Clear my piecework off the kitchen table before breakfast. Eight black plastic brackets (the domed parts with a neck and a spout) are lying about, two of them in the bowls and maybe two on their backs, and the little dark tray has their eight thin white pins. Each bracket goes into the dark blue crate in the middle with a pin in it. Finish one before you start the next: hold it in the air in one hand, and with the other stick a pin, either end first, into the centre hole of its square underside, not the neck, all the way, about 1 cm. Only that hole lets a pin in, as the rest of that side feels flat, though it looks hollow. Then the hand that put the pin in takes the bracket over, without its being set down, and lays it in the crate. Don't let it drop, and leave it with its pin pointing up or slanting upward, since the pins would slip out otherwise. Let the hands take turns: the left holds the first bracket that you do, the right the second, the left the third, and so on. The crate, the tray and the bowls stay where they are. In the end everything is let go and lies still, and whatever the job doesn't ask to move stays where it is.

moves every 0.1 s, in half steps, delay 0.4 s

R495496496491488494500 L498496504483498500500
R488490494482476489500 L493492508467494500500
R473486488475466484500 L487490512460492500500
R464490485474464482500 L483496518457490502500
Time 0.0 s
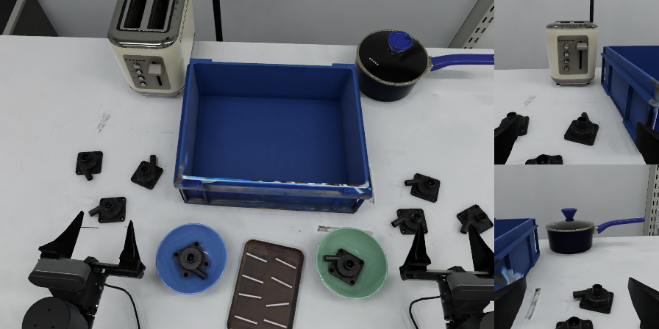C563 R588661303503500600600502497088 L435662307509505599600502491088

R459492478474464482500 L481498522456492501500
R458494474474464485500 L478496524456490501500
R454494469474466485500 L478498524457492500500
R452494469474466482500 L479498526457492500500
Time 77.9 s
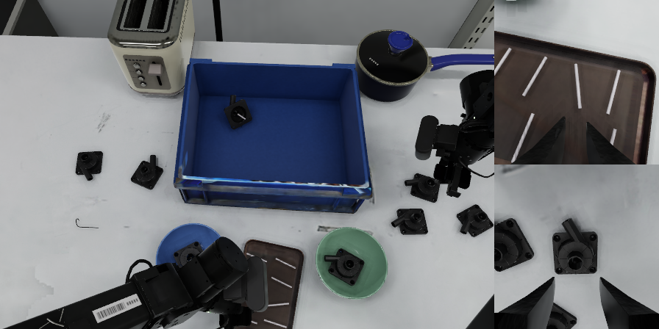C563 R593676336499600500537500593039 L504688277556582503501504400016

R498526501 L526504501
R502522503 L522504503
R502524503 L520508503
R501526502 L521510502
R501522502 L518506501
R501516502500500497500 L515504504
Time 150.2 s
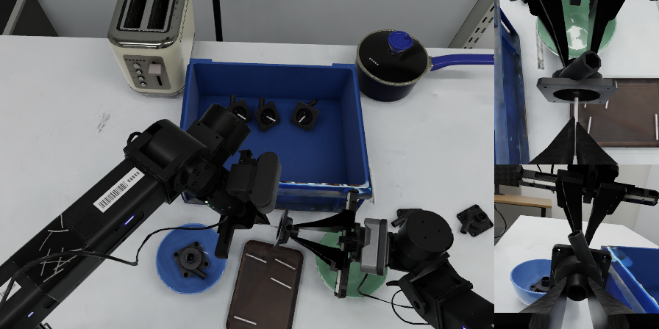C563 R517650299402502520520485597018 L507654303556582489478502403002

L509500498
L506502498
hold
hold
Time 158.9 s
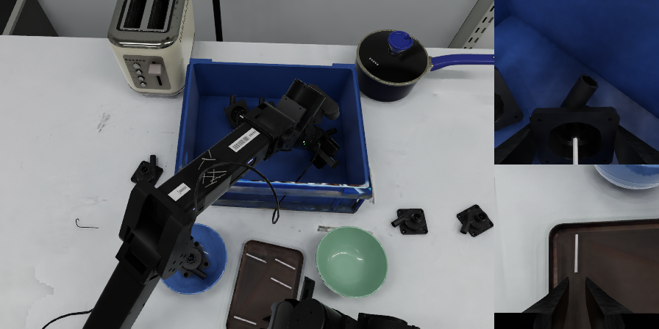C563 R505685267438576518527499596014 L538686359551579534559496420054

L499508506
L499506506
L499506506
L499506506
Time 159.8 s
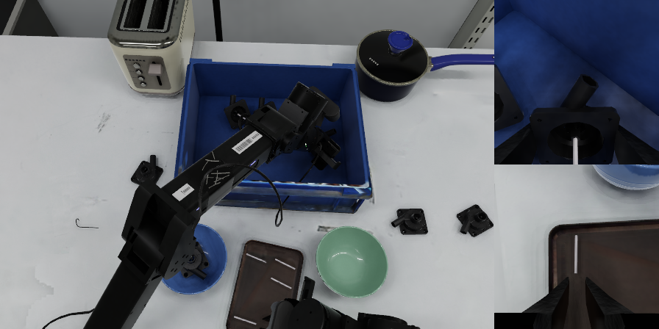C563 R505685267438576519527499596014 L538688359550579536561498421054

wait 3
L500500500500500500514
L500500500500500500512
L500500500500500500510
hold
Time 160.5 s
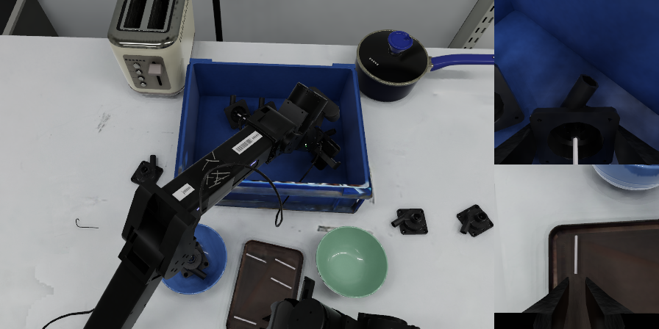C563 R505685267438576519527499596014 L538689359549579537562498421054

hold
hold
L499474498
L496448495
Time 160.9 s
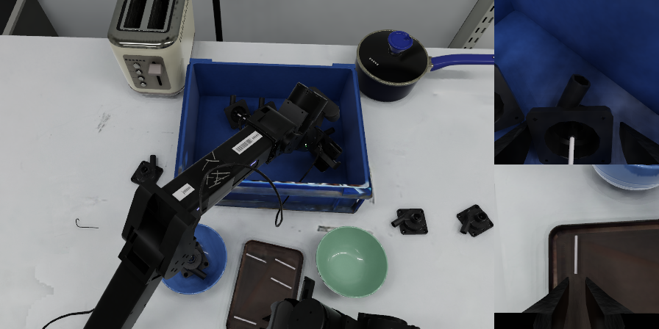C563 R505685267438576519527499596014 L538688359549579537562498421065

L481418482498504504494
L467400470496508511494
L450404450493514518489
L435420434490518523492
L434448432490518523489
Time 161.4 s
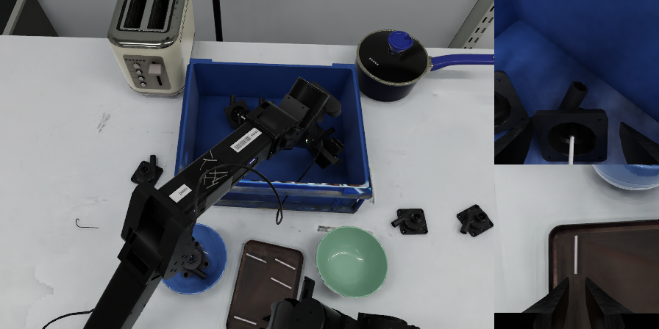C563 R505685267438576519527499596014 L537683359549579536561498421064

L439464438492516519493
L444472442493514518500
L464484462496510511500
L461486462496510511492
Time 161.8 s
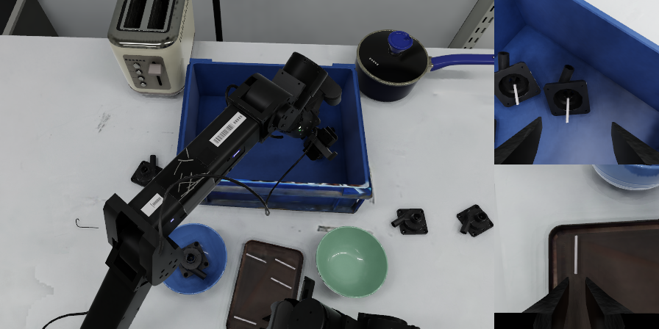C563 R505685267438576519527499596014 L529664351544584531555502417051

L452486453495512514492
L441480444495514516500
L461482462497510510500
L461492462496508511500
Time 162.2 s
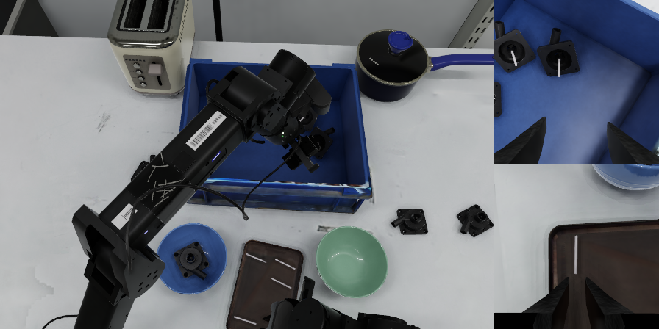C563 R505685267438576519527499596014 L521659342539589525549503413044

L451498452495510514500
L440492443495514516500
L460490463497510510500
L458498461496510511500
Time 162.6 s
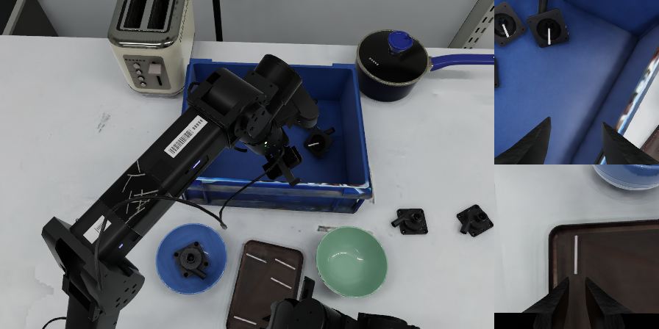C563 R505685267438576519527499596014 L513656334533592521543505410039

L450506450494510512500
L441504442494512515500
L461500462497510510500
L461506462496510511500
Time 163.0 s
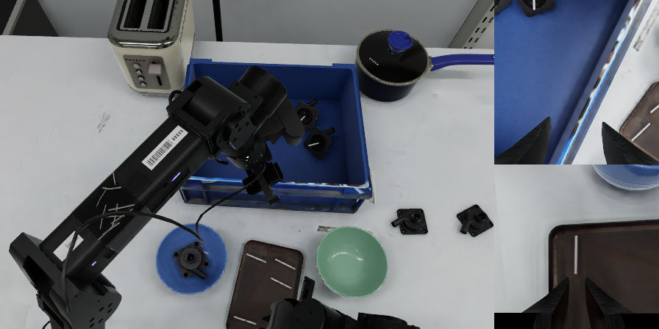C563 R505685267438576519527499596014 L504655326527595517537506407039

L451514452494512512500
L442514443495512514500
L461508462497508510500
L462512463497510510500
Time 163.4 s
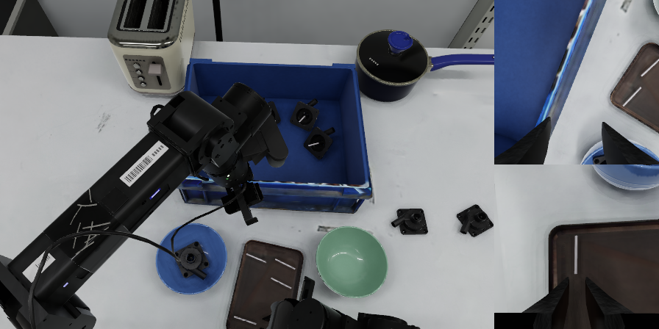C563 R505685267438576519527499596014 L496656318521597513531506405039

L455520454494512512500
L448520447495514514500
L464512462496510511500
L470514470496508511500
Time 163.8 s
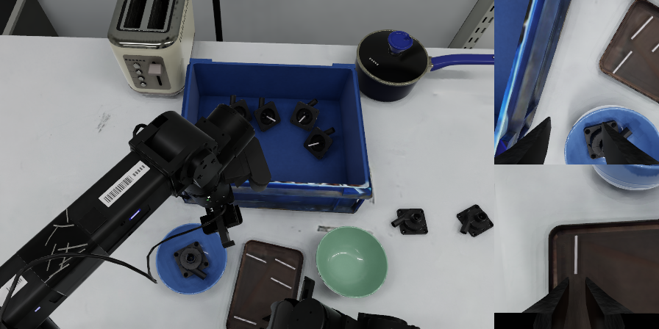C563 R505685267438576519527499596014 L487659310515598510525506403039

L472518469496510511500
L472516469494510509500
L476512475496508508500
L480510477498508507500
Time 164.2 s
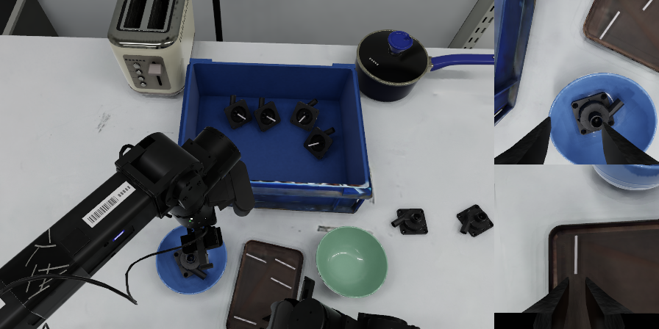C563 R505685267438576519527499596014 L480663303508599507519505402039

L486504485498506504500
L492504489
L492508489497502502500
L492510489
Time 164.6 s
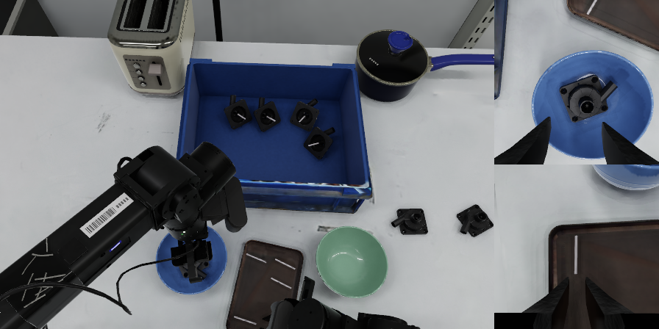C563 R505685267438576519527499596014 L475667299502600504514504401039

L493510490497504502500
L492510489
L494508489
L497502492
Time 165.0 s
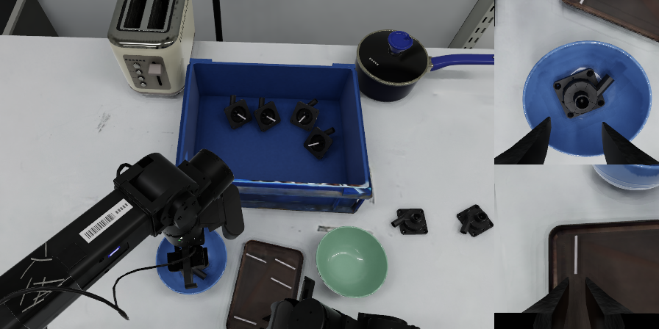C563 R505685267438576519527499596014 L474668298500600503512503401039

L498498494
L498496494
L498496494
L496498495
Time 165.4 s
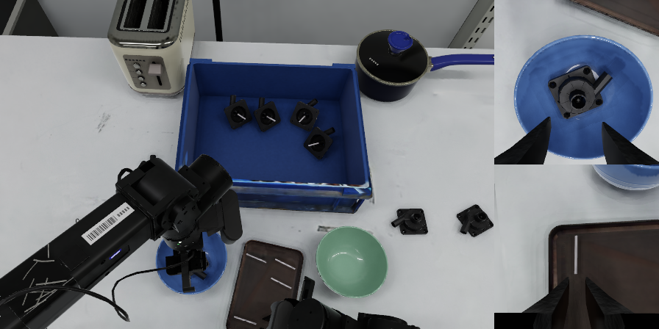C563 R505685267438576519527499596014 L473671297500600503511503401039

L498498497
hold
hold
hold
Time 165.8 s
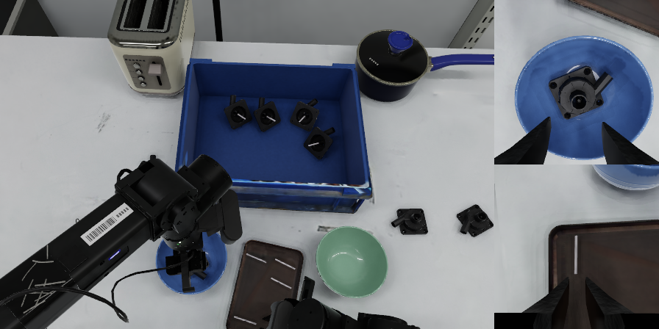C563 R505685267438576519527499596014 L473670297500600503511503401039

hold
R485506504 L500520500508500504500
R473512508 L499538498513500508500
R479508506 L500530503512500506500
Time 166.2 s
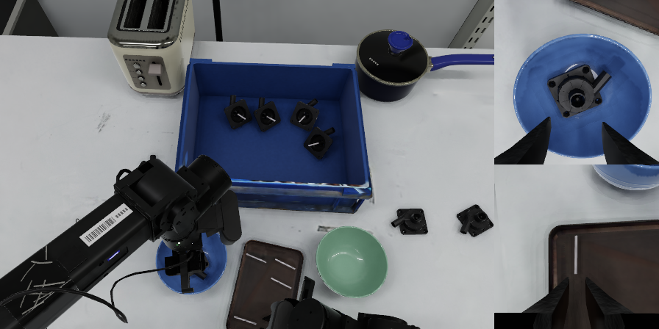C563 R505685267438576519527499596014 L473670296500600503510503401039

R484506505 L502524509511498502500
R484510505500502500500 L500526510511498502500
R482514503 L499528508512498503500
R485510504 L500524507511498502500
R488506501 L500516507508498501500
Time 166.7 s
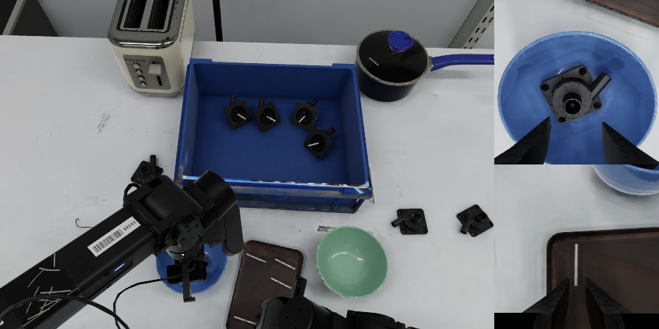C563 R501686268438576519527499596014 L472675295496600507509507401039

R493506500 L502514509506498501500
R494510499 L500514507
R497512500 L500518507504498502500
R499514498 L500518507
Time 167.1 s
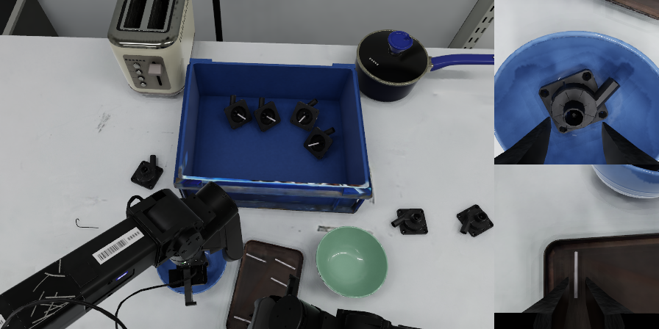C563 R498689269439577519528499596014 L472680295495599512509512401039

R502512499 L499512506
R502508499 L499504506
R503508498 L499502506
R503508498 L501502504
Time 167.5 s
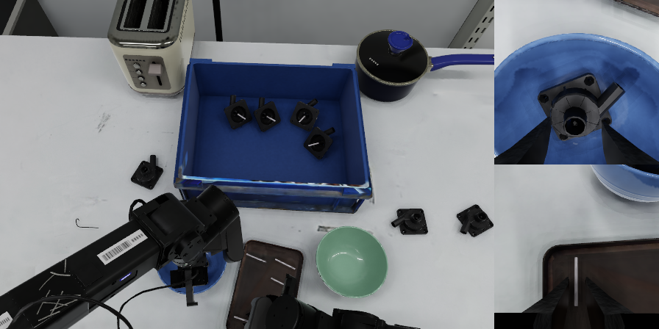C563 R497690270438576519528499596014 L472683296494599513509514401039

R505508496 L501502504
R505508496 L498500504
R505508496 L500500503
R505508496500500497486 L501500502503498500462
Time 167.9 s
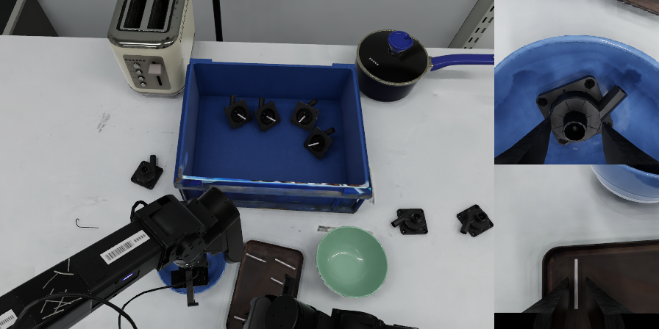C563 R497690270438576520528499596014 L472684296494599513509514401039

R506508498500500497486 L500500500503498500462
R507506502500502497495 L500500500500500500476
R507506502 L500500500500500500484
R507506502 L500500500500500500484
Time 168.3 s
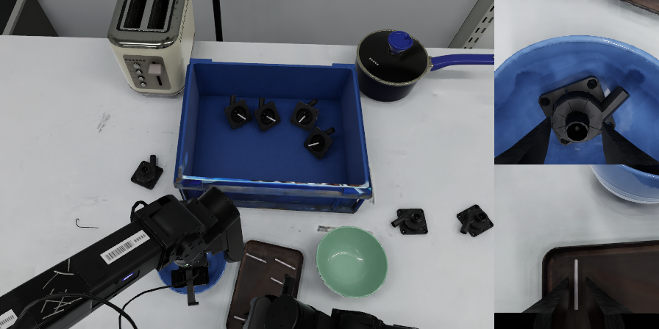C563 R496690269437575519528499596010 L472684297494599514509515402031

R507506502 L500500500500500500484
R507506502
R504504502
R504504502
R504504502
R504504502
R504504502
R504504502
R504504502
R504504502
R504504502
R504504502
R504502502
R504504502
R497496502502502499499 L500494500501500494490
R491488504502502503499 L501486502501500492490
R488474507503502508499 L503478500502502476490
R483458508505500514499 L507474500504502465490
R483438508503488518499 L510468500506502458490
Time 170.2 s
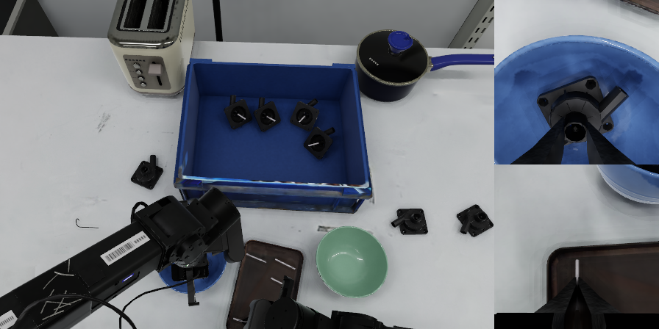C563 R496690269437575519528499596002 L472684297494599515510516402017

R478418504501472524499 L513468500506504458490
R478404511499466528499 L513466500506504461490
R486404518498464527499 L513466500505504464490
R492410519499468526499 L513470500504504469490
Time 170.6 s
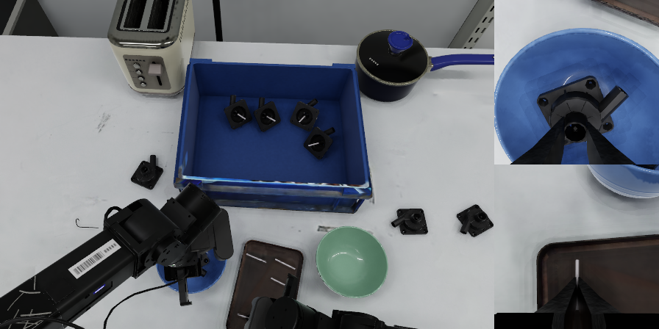C563 R499689271440577523531496595002 L472680297509598517513516402017

R494414522501468524499 L513470500504504472490
R499414528502466526499 L514468499504502472490
R500412533502466526499 L514468499504502469490
R501414532504466525499 L517468500504504469490
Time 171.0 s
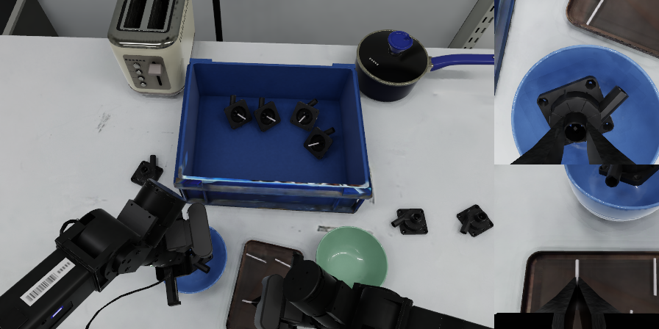C563 R500680276434574515521499598002 L473674297530593520517516403017

R502414533505466526499 L521468502504504469490
R504416532505466526499 L521470502506504471490
R505414534505466526499 L524474502507502470490
R505414534506466525499 L528476501506502468490
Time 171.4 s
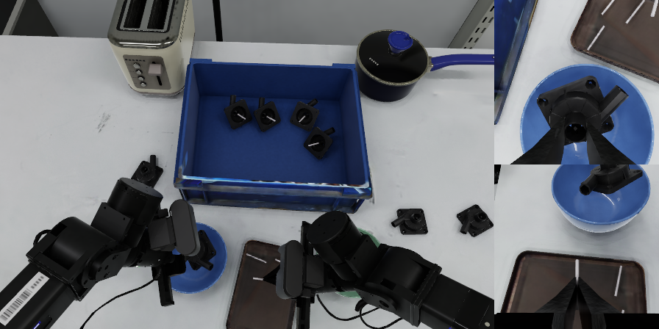C563 R505670285429571504508502600002 L475669297547585523520515403017

R505416534506468525499 L528476501504502469490
R505416534506466528499 L535472504505502464490
R504414535507464530499 L540468503507500460490
R493432518508472527499 L530474503506500471490
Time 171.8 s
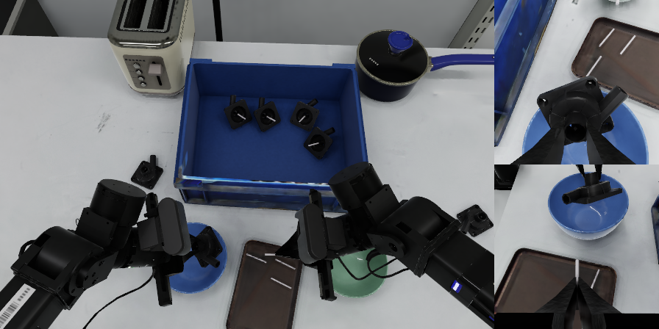C563 R510660294426567493494504600002 L478664297561575524522514403017

R481442504507478522499 L531470504507502470490
R471442504507482522499 L537470502507502462490
R472448503507488522499 L542468503508502457490
R476460498506492521499 L542466506508500454490
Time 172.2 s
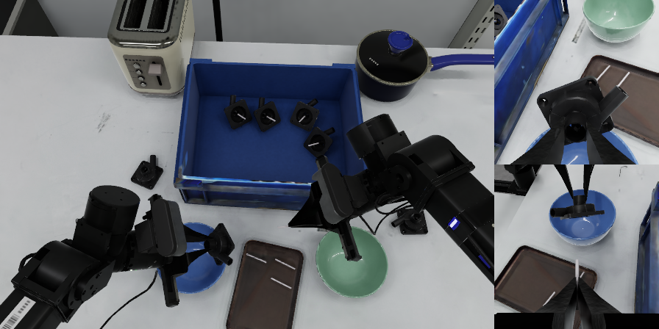C563 R514651302424562481479504598002 L484661297575561526525511404017

R479464498507494520499 L538468507510500453490
R477464500507494520499 L533468508509500456490
R477464500507494520499 L522472506508502471490
R477464500507494520499 L518474507508500471490
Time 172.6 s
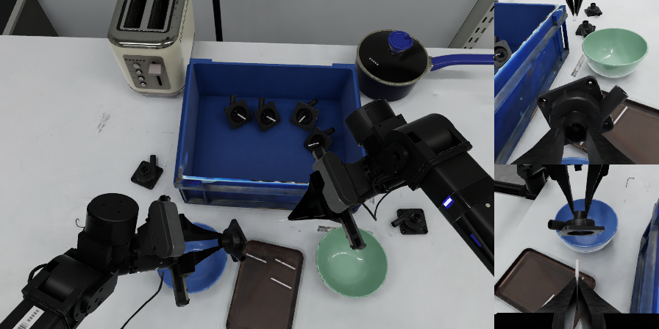C563 R514647303424561476473504596002 L490658297586542528527508404017

R483472500505496516499 L516480505509500468490
R490482500504498509499 L515480504508500471490
R494490499 L515474504510500467490
R497494500 L515478504510500463490
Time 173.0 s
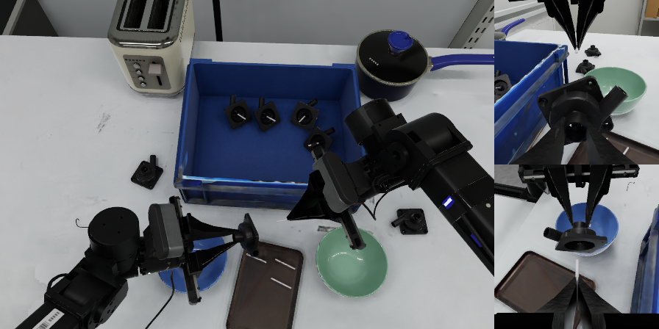C563 R512645303423559475471503596002 L496656298593521529529505404017

L510478503507500470490
L505470504510498477490
L507478502507498482490
L504488502504498489490
